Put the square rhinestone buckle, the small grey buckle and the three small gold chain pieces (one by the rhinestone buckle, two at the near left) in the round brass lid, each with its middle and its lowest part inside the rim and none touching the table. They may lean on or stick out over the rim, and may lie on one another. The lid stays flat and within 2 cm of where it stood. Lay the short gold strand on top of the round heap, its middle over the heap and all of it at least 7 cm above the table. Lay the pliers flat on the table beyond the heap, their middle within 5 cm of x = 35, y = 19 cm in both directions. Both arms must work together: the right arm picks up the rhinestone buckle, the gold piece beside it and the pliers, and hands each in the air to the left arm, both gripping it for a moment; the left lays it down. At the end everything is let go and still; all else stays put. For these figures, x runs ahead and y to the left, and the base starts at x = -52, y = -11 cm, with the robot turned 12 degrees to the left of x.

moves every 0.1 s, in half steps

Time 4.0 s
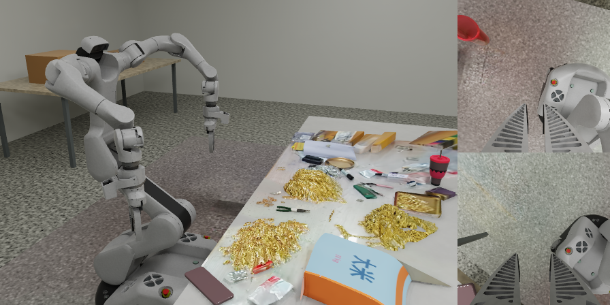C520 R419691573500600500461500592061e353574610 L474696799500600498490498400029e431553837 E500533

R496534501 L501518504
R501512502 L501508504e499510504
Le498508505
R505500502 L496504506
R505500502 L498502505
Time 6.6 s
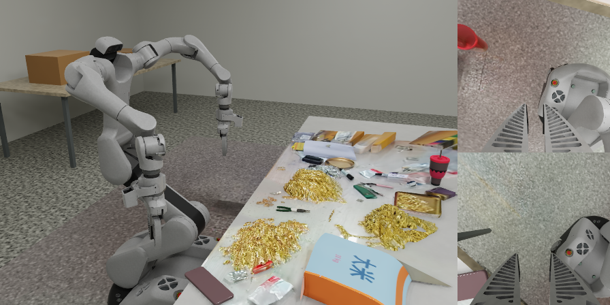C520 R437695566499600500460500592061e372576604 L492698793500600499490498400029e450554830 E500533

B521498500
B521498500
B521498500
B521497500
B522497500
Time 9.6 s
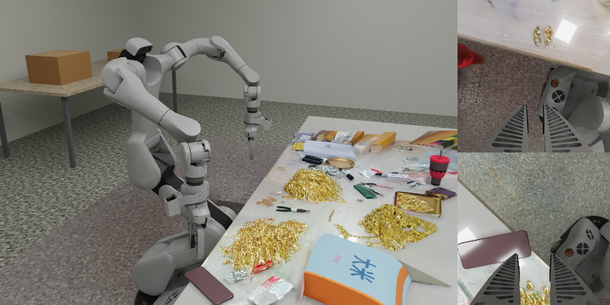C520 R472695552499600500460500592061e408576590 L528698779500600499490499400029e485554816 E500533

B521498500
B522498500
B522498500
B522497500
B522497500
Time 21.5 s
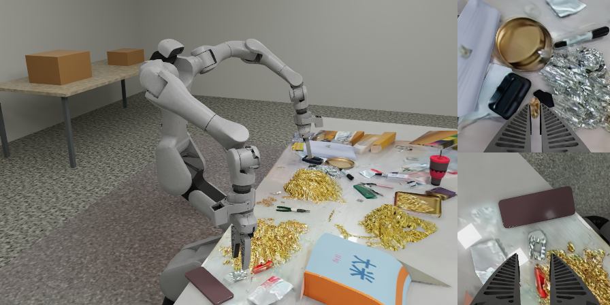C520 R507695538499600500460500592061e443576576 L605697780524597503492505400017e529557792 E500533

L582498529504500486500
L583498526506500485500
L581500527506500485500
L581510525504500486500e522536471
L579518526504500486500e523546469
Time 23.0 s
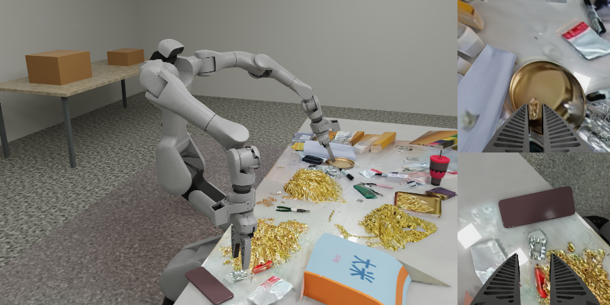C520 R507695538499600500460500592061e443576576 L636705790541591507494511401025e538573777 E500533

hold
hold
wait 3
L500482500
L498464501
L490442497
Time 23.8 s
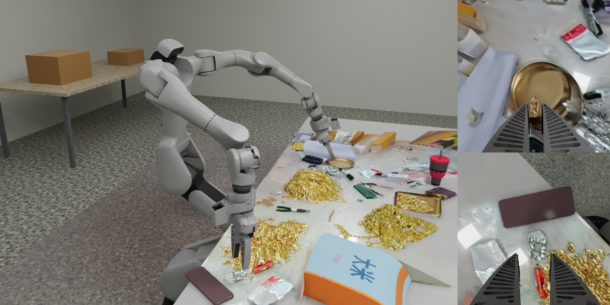C520 R507695538499600500460500592061e443576576 L635701790541591508494511401025e537570780 E500533

L479430495499500503500
L449428486497500510500
L424432482496500512500
L400438473493498515500e445452580
L388440469491498518500
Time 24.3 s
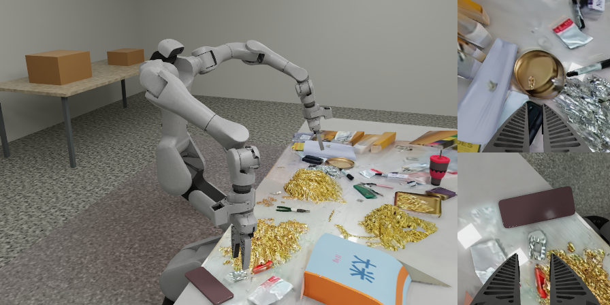C520 R507695538499600500460500592061e443576576 L617686787531595507493509401025e527557794 E500533

L377448469492500520500
L377446469492500520500
L378444466492498520500
L381444467492500520500
L381448467492500520505
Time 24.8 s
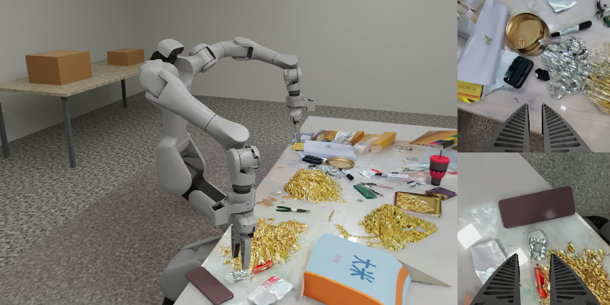C520 R507695538499600500460500592061e443576576 L584675780512599503492504400025e514553808 E500533

L378448466492500520505
L396496468493500515500
L414542471494500513500
L453578480496498508500
L490596491
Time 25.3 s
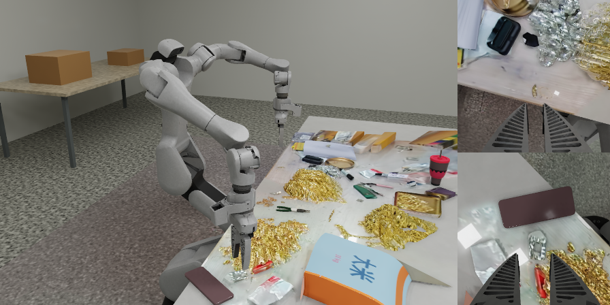C520 R507695538499600500460500592061e443576576 L564679775500600499492499400029e507558814 E500533

L494598500
L490590501
L494570502e534496471
L495556504e531494472
L507524502
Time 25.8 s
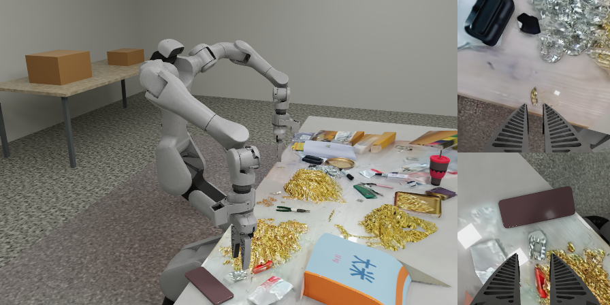C520 R507695538499600500460500592061e443576576 L563699775500600499492499400029e515559808 E500533

L505508502
hold
hold
hold
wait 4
L504510499500500500495
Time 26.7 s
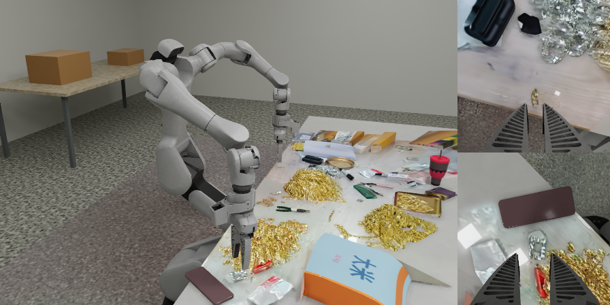C520 R507695538499600500460500592061e443576576 L563700775500600499492499400028e517558807 E500533

L506520500500500500495
L509526501
L509528501
L507524502
L505520502
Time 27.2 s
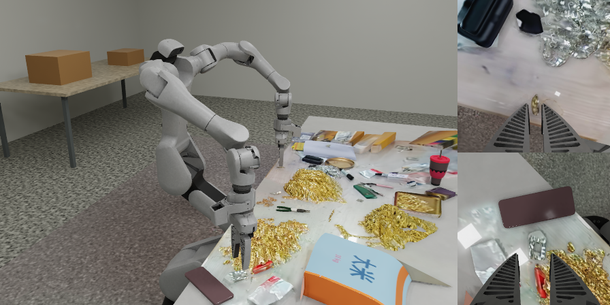C520 R507695538499600500460500592061e443576576 L565706775500600499492499400024e521559804 E500533

L503516501
L502512499
L502506499
L502504499
hold
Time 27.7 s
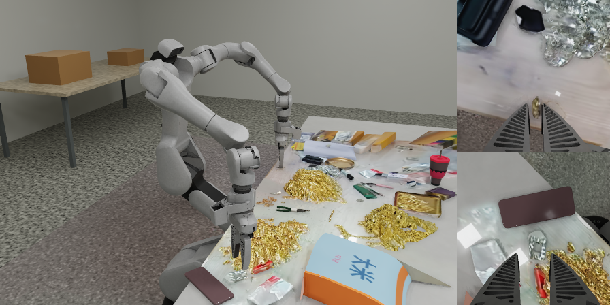C520 R507695538499600500460500592061e443576576 L565709775499600499492499400024e522560802 E500533

L501502497
hold
L502500499
L502500499
L502502499
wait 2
L502502499
hold
L502502499497500499495
L502502499497500499495
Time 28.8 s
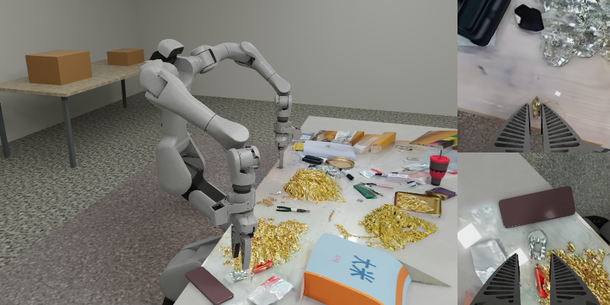C520 R507695538499600500460500592061e443576576 L565709775500600499492499400020e522560802 E500533

L502502499500500500495
L502498499500500500495e506498494
L500498500500500500495
L501496497498500501495
L502496493498500501495
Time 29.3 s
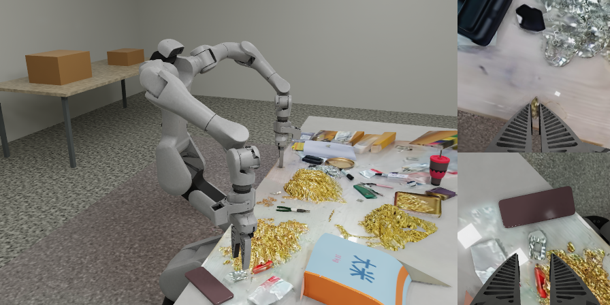C520 R507695538499600500460500592061e443576576 L565709776500600499492499400014e522560802 E500533

L501498496500500500495
L501498496500500500495
L499498496500500500508
hold
hold
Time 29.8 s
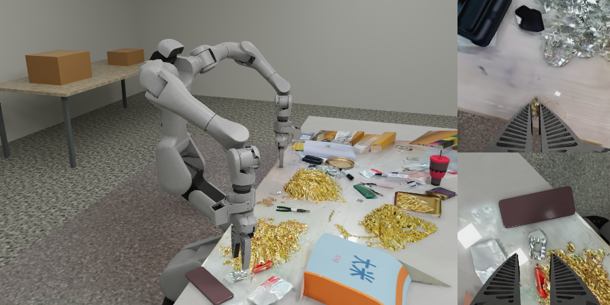C520 R507695538499600500460500592061e443576576 L565709775500600499492499400014e522560802 E500533

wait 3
L506492500
L511482501
L522472503501500496500
L533464503502500493500e490488508
L543464502502500493500
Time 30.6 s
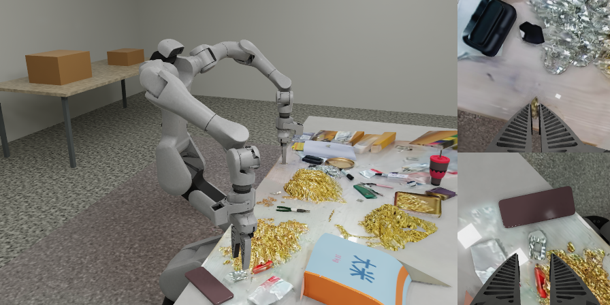C520 R507695538499600500460500592061e443576576 L570703775503600499492499400014e521558803 E500533

L551466501501500491500
L559474505501500489500
L565478505502502489500
L570488506502502489500
L568496506503502490500
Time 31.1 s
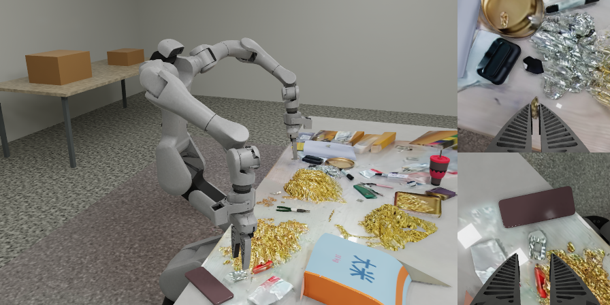C520 R507695538499600500460500592061e443576576 L585697775512599499492500400014e523555800 E500533

L565500511503500490500
L567500509504500488500
L567502509504502488500
L568500506503502490500
L566500507503500490500
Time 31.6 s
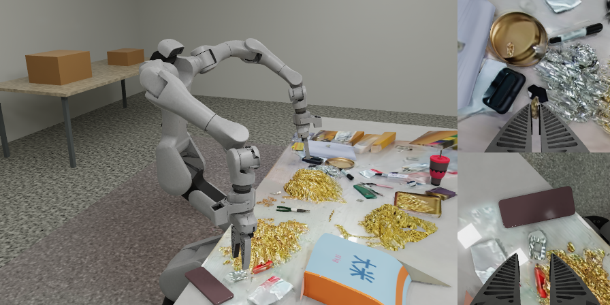C520 R507695538499600500460500592061e443576576 L602696776521598501493502400014e528556793 E500533

L566502507504500488500
L564502508504502488500
L565500505503502490500
L567500504503502490500
L566502507502502489500e517524477
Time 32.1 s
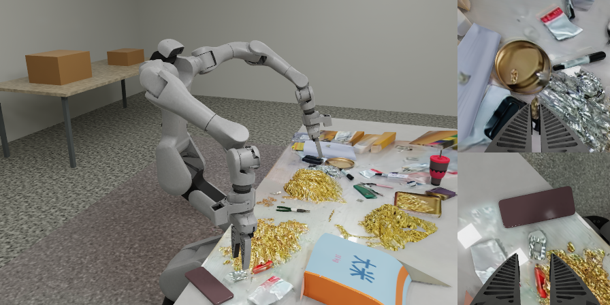C520 R507695538499600500460500592061e443576576 L619695777531595502493505400014e533558786 E500533

L564508508502502489500e517530477
L558518509503500490500
L534516507504500494500
L530518502
L535520503502502495500
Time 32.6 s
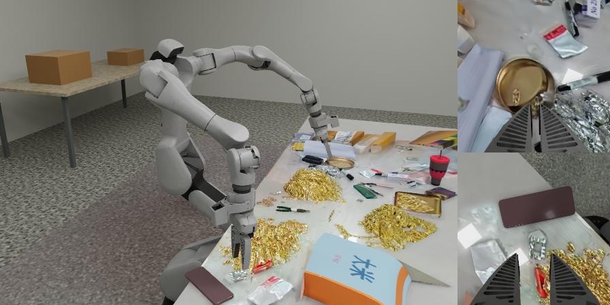C520 R507695538499600500460500592061e443576576 L631697778537593504494506400014e536564780 E500533

L530522500e512528479
L522522503503502497500
L511528507
L510524503501500497500
L513516500
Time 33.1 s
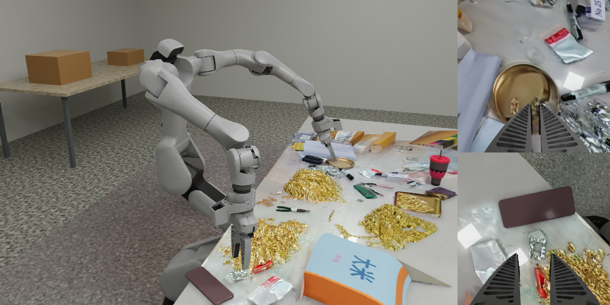C520 R507695538499600500460500592061e443576576 L636702778540591504494507400014e538570775 E500533

L509514501
L506514500
L504516499
L503518497
L501514497
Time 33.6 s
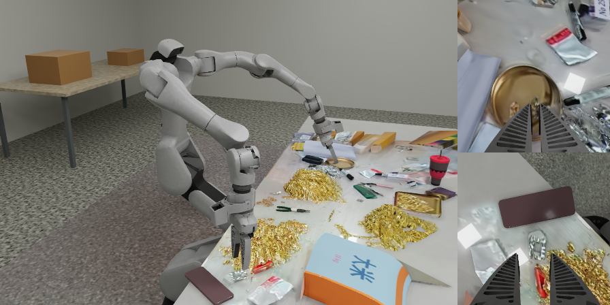C520 R507695538499600500460500592061e443576576 L638704779541591505494508400014e539573773 E500533

L497510497502502499514
L497506497500502500510
L498502501500500500505
L501500504
hold
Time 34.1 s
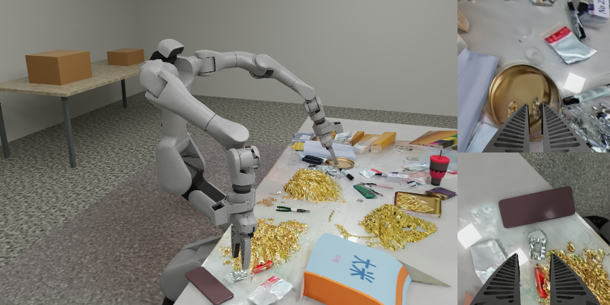C520 R507695538499600500460500592061e443576576 L638705778541591505494508400024e539573773 E500533

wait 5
R498506501
R496512501
R494514502
R493516505
R494516502
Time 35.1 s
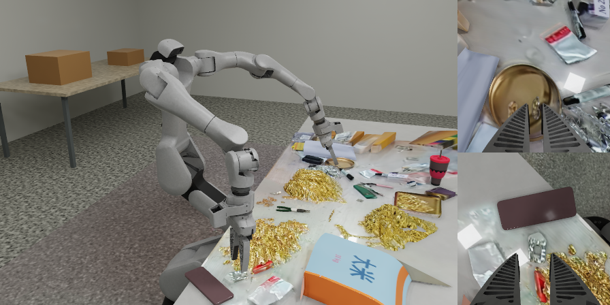C520 R506697538499600499460500592061e442577576 L638705778541591505494508400024e539573773 E500533

R494516502
R494514502
R494514502501502497500
R495516504
R495516504e502496499
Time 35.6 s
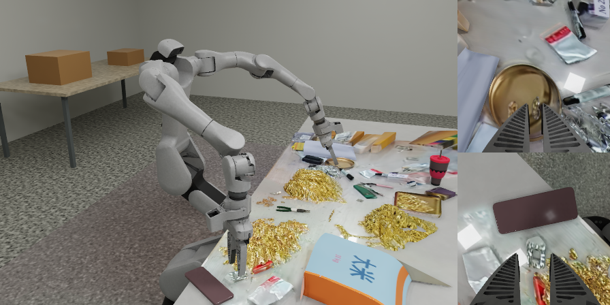C520 R504701539499600500461500592061e441578576 L638705778541591505494508400024e539573773 E500533

R497514503e504496501
R503508497
R501508497
R498508501
R498510501
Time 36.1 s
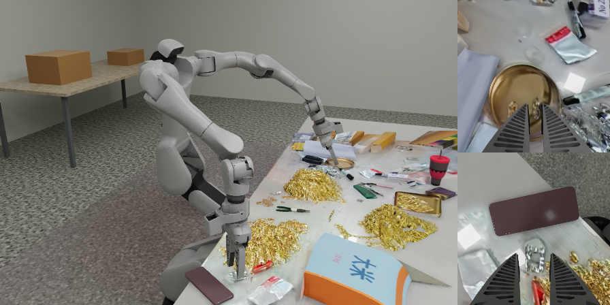C520 R503703538499600500461500592061e441578576 L638705778541591505494508400024e539573773 E500533

R496514501
R494516502
R496514501
R498514501
R498514501
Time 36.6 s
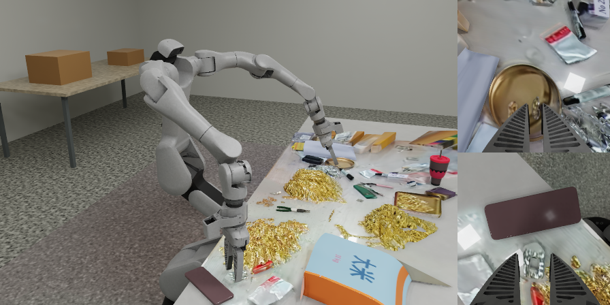C520 R502706538499600500461500592061e441580576 L638705778541591505494508400024e539573773 E500533

R501512502
R503510501
R503508501
R503506501
R504504501
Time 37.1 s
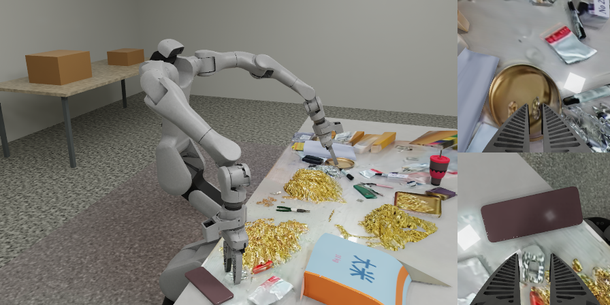C520 R501708538499600500461500592061e441581576 L638705778541591505494508400024e539573773 E500533

R505502502
R505502502
R505502502
R505502502
R504502501
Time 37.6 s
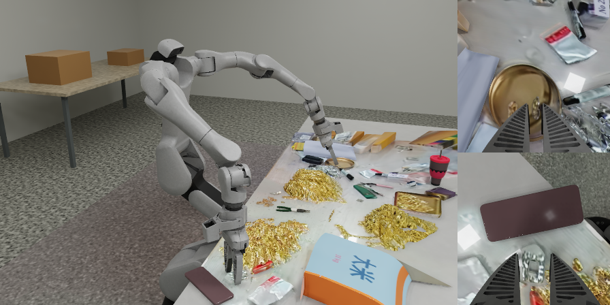C520 R502709539499600500461500592061e441581576 L638705778541591505494508400024e539573773 E500533

hold
R502502499
R500504500
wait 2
R500502500
R500504500
hold
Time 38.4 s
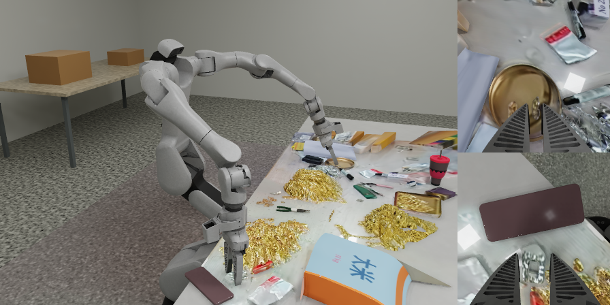C520 R502709539500600500461500592060e441581576 L638705778541591505494508400024e539573773 E500533

R500500500
hold
R500498500
R498496501
R498496501
R497496497
R494498496498500501495
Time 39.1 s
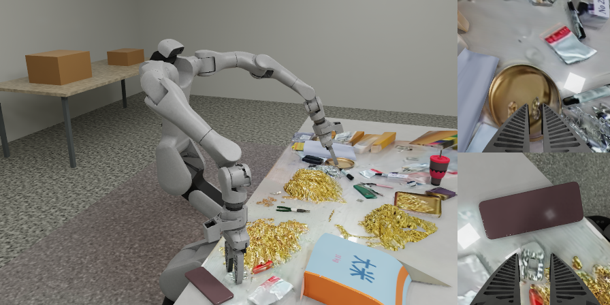C520 R503709539500600501461500592059e441581576 L638705778541591505494508400024e540573773 E500533

R492500496498500501495
R494500496501502502490
R497500497501502502490
R498502501500500500490
R499502504500500500490
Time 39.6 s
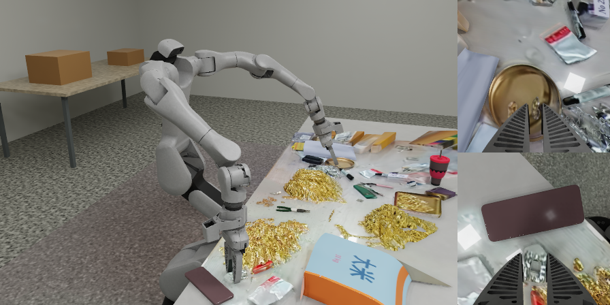C520 R502709538500600500461500592046e441581576 L638705778541591505494508400024e540573773 E500533

R499502504500500500495
R499502503502500499490
R499502503502500499495
R499502503502500499495
R499502503501500502495
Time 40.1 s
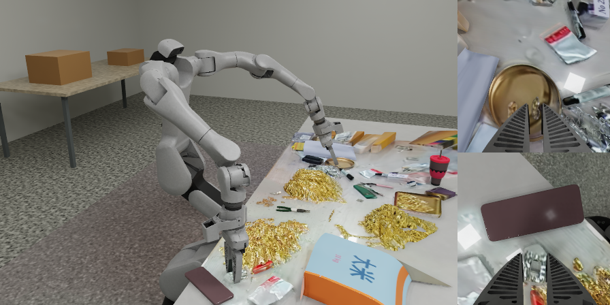C520 R502709539500600500461500592046e441581576 L638705778541591505494508400024e539573773 E500533

R499502503501500502505
hold
hold
hold
R498482501 L496482501
R500464500 L494464500
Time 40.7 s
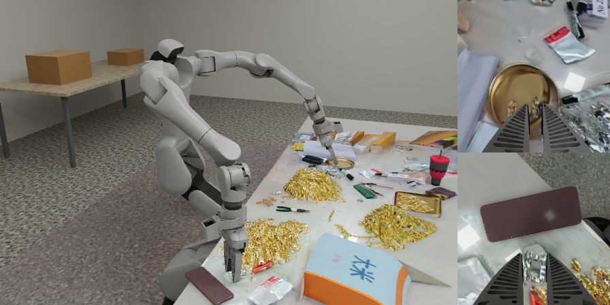C520 R501707539499600500461499592046e440580576 L637703778541591505494508401024e539571775 E500533

R507438508499498498500 L492442494497504499500
R513422512 L487430486497506497500
R528420543501492497500 L477424457492516496500
R539424571503484497500 L468422431488524496500
R548448602505478496500 L460432402482534491500e447466586
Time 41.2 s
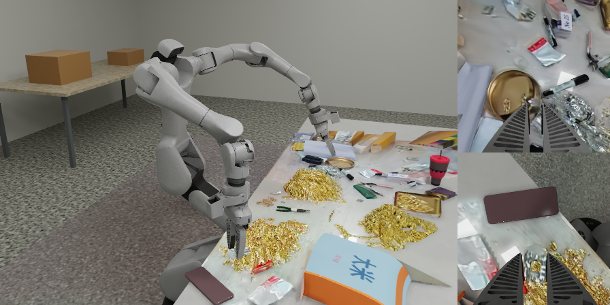C520 R505692551499600503453497588046e437572575 L631688768543590494479504402024e532559788 E500533

R551466618504474494500 L456442384479540488500e445484585
R553476628502472495500e524468502 L442458382479540488500
R555476629502472495500e537468504 L445456379480540484500
R550478627503472497500 L447452377481540481500
R550480627503472497500 L445454377483540482500
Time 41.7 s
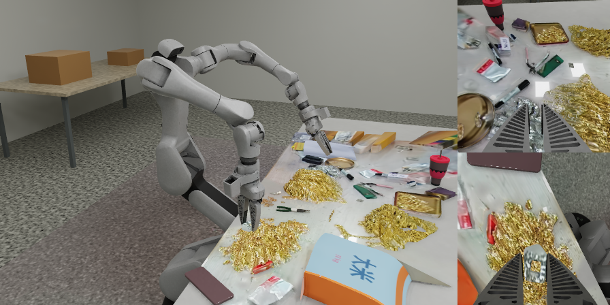C520 R516687581502600507436496577046e441566576 L619679742546582467448495415024e521558803 E500533

R545486628503472497500 L437458378487542486500
R543488629503472497500 L429464381491544486500
R541490630503472497500 L422470385494544487506
R541492632503472497500 L416472387496546489506
R539492630503472497500 L408478394497548492509
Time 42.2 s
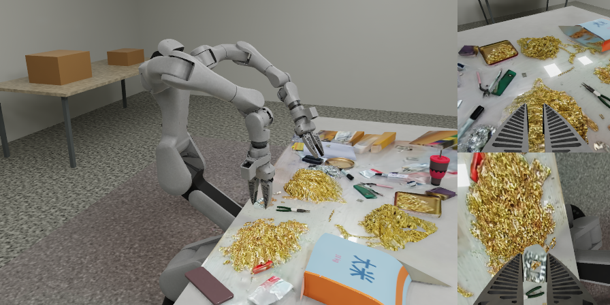C520 R528683614505599512420497559046e456563580 L601671713538575446419499442028e517559807 E500533

R539492630503472497500 L403482396501550496506
R538492622503474497500 L396490403503550497509
R538492616503476497500 L391494405504552499507e527488467
R534494598501478497500 L386498410501556502511
R528494588501482497500 L380508417502558506509
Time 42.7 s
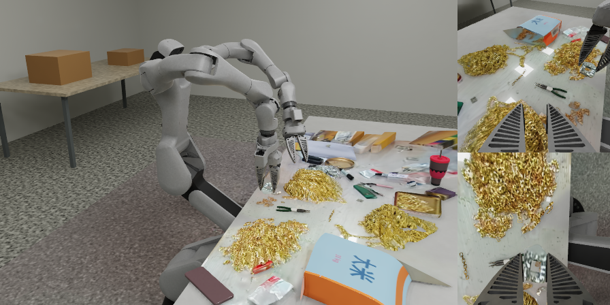C520 R538681644504599515408498540046e474561590 L573669688508575435401501489045e524555799 E500533

R522496571503486497500 L384510422499554504511
R519496555503488497500 L388506420495554504508
R513498531501494497500 L397510430493548505509
R507498514 L410512436491542503506e533528455
R504498505 L432524445492528503505e529536460
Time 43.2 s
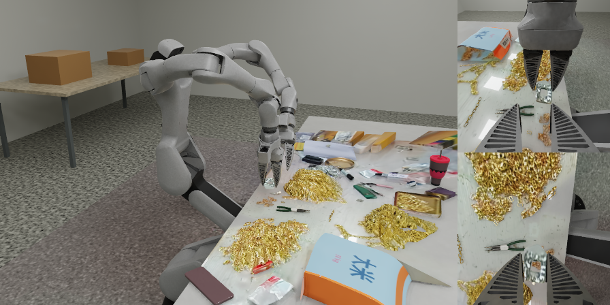C520 R540680653505598517406499535046e479562593 L552669671481572433404500528058e532556787 E500533

R504498505 L448540454497516503500
R504498505 L467538465499508503500
R504498505 L481530469
L487526475
L487524475
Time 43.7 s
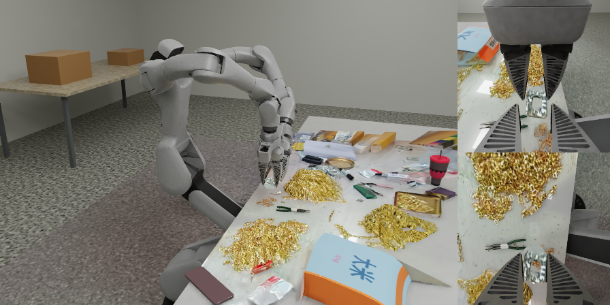C520 R541680653505598517406499534046e479562594 L544678662475571434406500534060e537562778 E500533

L492514484
L495504491
L499496496498498501495
L499496496498498501495
L497496497501500502490
